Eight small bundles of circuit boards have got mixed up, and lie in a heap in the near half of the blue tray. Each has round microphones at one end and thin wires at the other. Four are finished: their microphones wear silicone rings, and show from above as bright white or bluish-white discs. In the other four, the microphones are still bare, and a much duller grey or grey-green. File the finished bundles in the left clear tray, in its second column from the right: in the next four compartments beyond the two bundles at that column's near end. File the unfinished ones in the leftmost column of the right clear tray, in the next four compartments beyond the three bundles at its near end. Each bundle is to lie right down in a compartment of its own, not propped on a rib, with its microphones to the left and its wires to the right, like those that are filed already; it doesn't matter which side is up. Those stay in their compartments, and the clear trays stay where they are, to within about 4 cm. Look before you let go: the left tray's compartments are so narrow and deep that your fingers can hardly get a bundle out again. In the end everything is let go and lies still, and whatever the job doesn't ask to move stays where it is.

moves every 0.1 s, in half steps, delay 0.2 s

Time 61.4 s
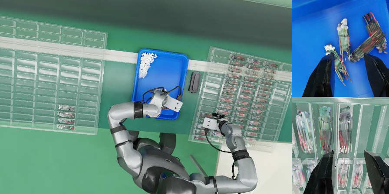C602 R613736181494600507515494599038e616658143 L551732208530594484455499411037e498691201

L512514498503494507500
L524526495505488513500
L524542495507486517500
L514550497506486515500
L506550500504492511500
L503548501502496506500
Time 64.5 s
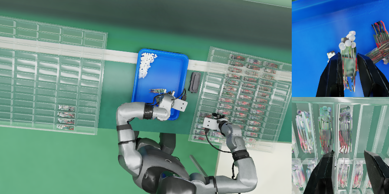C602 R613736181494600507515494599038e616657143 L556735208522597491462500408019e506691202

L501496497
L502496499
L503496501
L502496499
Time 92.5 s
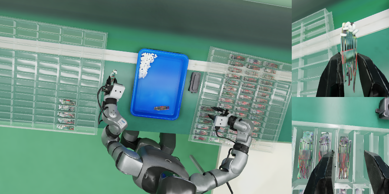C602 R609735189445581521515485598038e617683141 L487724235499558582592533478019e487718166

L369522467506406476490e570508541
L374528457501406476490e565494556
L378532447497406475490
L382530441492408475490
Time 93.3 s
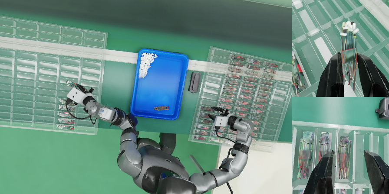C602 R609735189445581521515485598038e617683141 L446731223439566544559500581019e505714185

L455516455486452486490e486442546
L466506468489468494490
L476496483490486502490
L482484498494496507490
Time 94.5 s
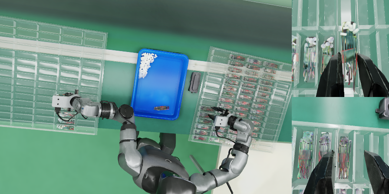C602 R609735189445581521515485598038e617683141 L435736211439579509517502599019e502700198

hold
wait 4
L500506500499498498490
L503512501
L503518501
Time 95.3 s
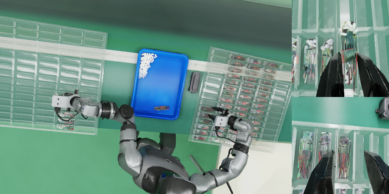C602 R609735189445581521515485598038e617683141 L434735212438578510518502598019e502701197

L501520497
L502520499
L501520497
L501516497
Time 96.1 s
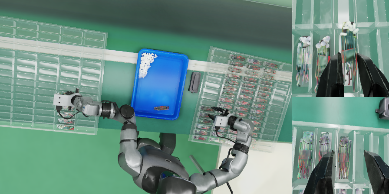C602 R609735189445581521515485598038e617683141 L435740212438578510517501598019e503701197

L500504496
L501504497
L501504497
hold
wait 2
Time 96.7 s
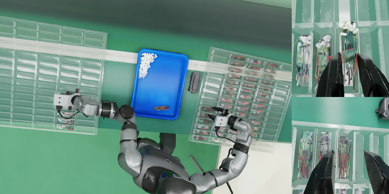C602 R609735189445581521515485598038e617683141 L435740212439578509517502599019e503702197

hold
R493494503499500496500 L507500497500498500490
R483488507498500494500 L514500497
R456478515494498490500 L513498495
R434472524492496484500 L507496495
R411472526488496481500 L503496497
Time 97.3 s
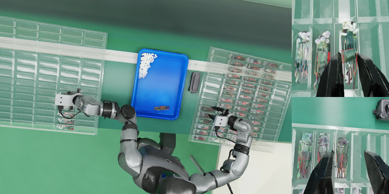C602 R608733191448582521515485598038e617681140 L436741212439579509517502599019e504702197

R400478524488496479500 L502496499
R393486516487498477500 L500496500500500500514
R387490514487498477500 L501496502500500500506
R384500505488496475500 L501480502
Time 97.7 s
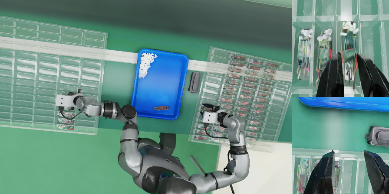C602 R593727196457589516511488599038e617675144 L437741211439579509516502599020e505702197

R386504499488496475500e453514589 L498464501
R384514489489494472500e434520595 L499442498
R387518490491496471500 L499428498
R402522487493494471500 L501434497
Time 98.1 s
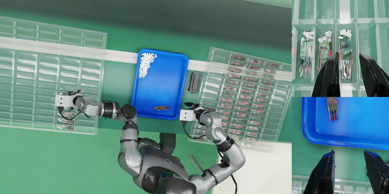C602 R570726197468595506504495600038e611674157 L437737212439579509516501599025e505700198

R419532480494496472500 L501446497
R449530484496498478500 L502472499498500501513e502476512
R468526489498498484500 L502488499500500500513e509478512
R487514499498500490500 L499500498498500501507
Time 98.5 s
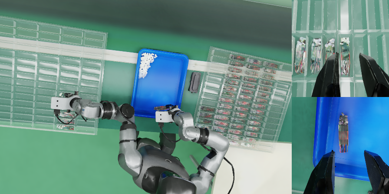C602 R552730193483598499496501600038e595677172 L437726212439578509516501599027e502697200

R493504503 L500504496
R495500504
R494500502
R494500502
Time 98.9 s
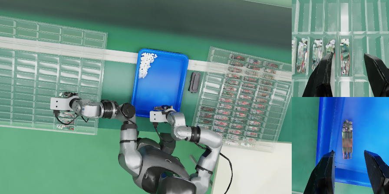C602 R549733192489599497497503600038e590678174 L437725211438578509515501599037e503694201

R494498502
R496498501
hold
hold
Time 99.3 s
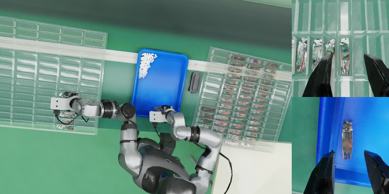C602 R549733192489599497497503600038e589678174 L437725212438578509516501599037e503694201

hold
hold
R498514501
R498528501
R500544500503500501500
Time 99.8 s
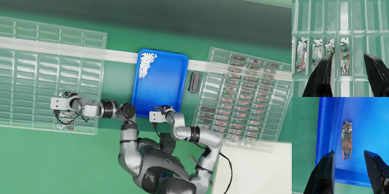C602 R549733192489599498497502600038e589679174 L437725212438578509516501599037e503694201

R503550501
R501548502
R499544503
R500536500
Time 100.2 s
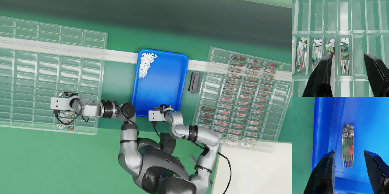C602 R548741192488599499497501600038e589684173 L437725212438578509516501599037e503694201

R500528500
R502516499
R501508497
R501504497
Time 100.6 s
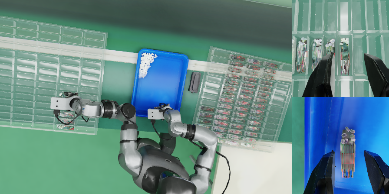C602 R548745192488599499497501600038e588686173 L437725212438578509516501599037e503694201

R501504497
R501504497
R501504497
R501504497
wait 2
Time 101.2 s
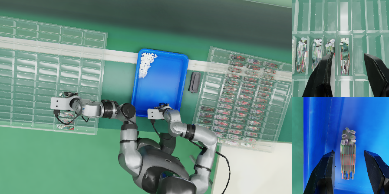C602 R548746192488599499497501600038e588687172 L437725212438578509516501599037e503694201

hold
R500500500500500500462
R500500500500500500462
R500500500500500500478
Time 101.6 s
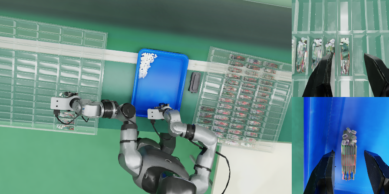C602 R548746192488599499496501600030e588687172 L437725212438578509516501599037e503694201

R500500500500500500482
R500500500500500500482
R500500500500500500482
R500486500
R502474499
R502452499
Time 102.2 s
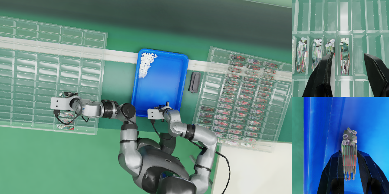C602 R548746192488599499496501600019e588686172 L437725212438578509516501599037e503694201

R502438499
R499442498
R499454496
R499474496
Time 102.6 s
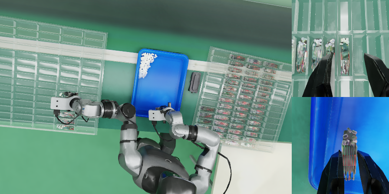C602 R549738193489599500496500600019e589682173 L437725212438578509516501599037e503694201

R501486497
R500494500
R500494500
R500496500
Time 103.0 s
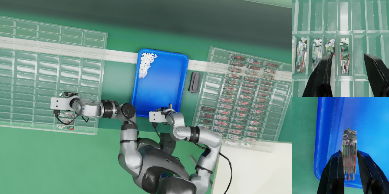C602 R549734192488599499496501600019e590680174 L437725212438578509516501599037e503694201

R500496500
hold
hold
hold
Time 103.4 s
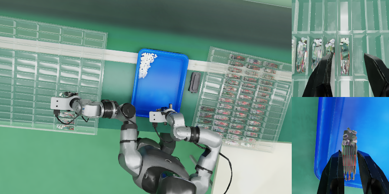C602 R549734192488599499496501600019e590679174 L437725212438578509516501599037e503694201

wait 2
R517490504
R533482507
R567470512499502498490
R591466514
R615472515499504498490
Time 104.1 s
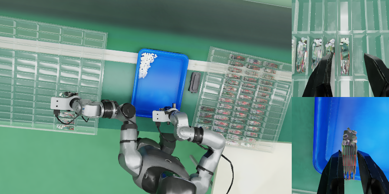C602 R554731193489599499498500600019e594677172 L437725212438578509516501599037e503694201

R622482510497502499490
R627494513499504498490
R633506510499506498490
R632522509499510498490
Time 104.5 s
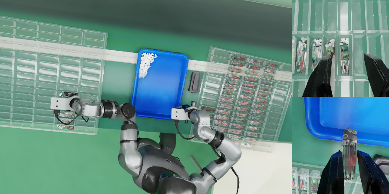C602 R575726196490600500503501600019e606670163 L437725212438578509516501599037e503694201

R634532508499514498490
R617544504499518498490
R603550501500518496490
R573544500500514496490
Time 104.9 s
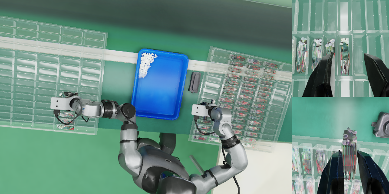C602 R598730197490600499512502599019e613671155 L437725212438578509516501599037e503694201

R552536501500512496490
R524522501499506498490
R513512499
R506506498
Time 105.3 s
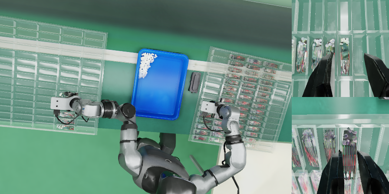C602 R610737197492600500520502598019e614674153 L437725212438578509516501599037e503694201

R503504497
R503504497
R504504499
hold
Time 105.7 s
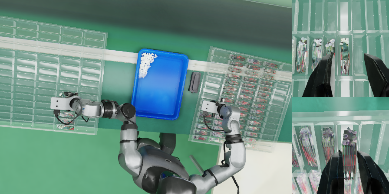C602 R610738197492600500521502598019e614675153 L437725212438578509516501599037e503694201

hold
hold
hold
R500506500
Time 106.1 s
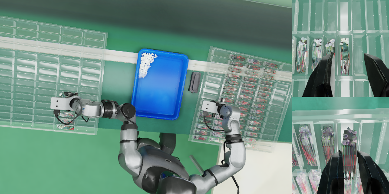C602 R611738197492600500521502598019e614675153 L437725212438578509516501599037e503694201

R500512500
R502518499
R502520499
R502518499
R501518502
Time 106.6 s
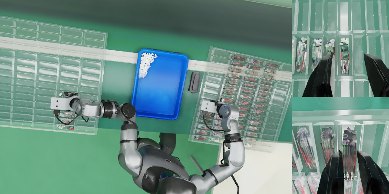C602 R611741197492600500521502598019e613676154 L437725212438578509516501599037e503694201

R501514502
R503510501
R502504499502500499514
R502502499500500500506
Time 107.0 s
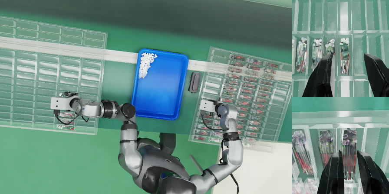C602 R611744197492600500521502598019e613678154 L437725212438578509516501599037e503694201

hold
hold
hold
hold
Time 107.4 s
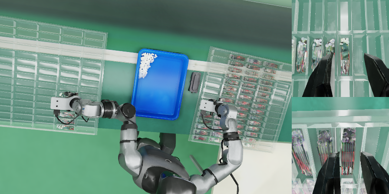C602 R611744197492600500521501598025e613678154 L437725212438578509516501599037e503694201

hold
R500484500
R500468500
R501442502
R499428503
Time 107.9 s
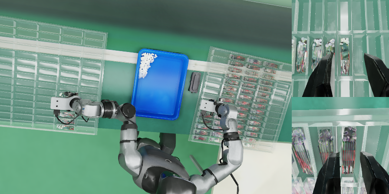C602 R611743197493600500521502598025e613677154 L437725212438578509516501599037e503694201

R496432501
R494446500
R494468500501502502513
R496484501503502501513
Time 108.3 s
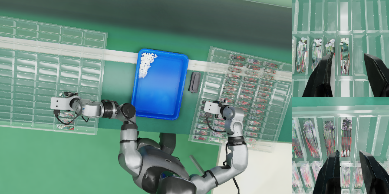C602 R612732197493600500520502598025e614672152 L437725212438578509516501599037e503694201

R499494503503502501508
R500494504
R500496504
R499496503
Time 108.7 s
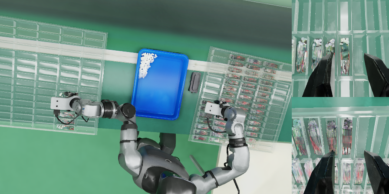C602 R612730197493600499521502598038e615670152 L437725212438578509516501599037e503694201

R499496503
hold
hold
hold
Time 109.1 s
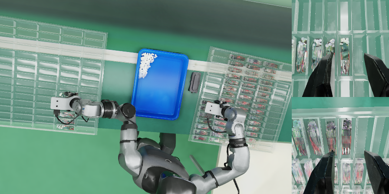C602 R611729197493600500521501598038e615670152 L437725212438578509516501599037e503694201

hold
hold
hold
hold
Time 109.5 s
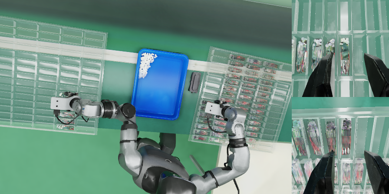C602 R611729197493600500521501598038e615670152 L437725212438578509516501599037e503694201

hold
hold
hold
hold
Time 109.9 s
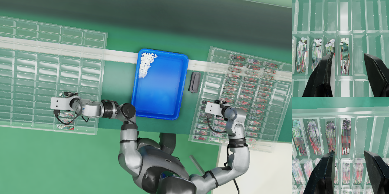C602 R611729197493600500521501598038e615670152 L437725212438578509516501599037e503694201

hold
hold
hold
hold
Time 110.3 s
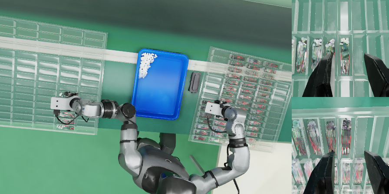C602 R611729197493600500521501598038e615670152 L437725212438578509516501599037e503694201

done
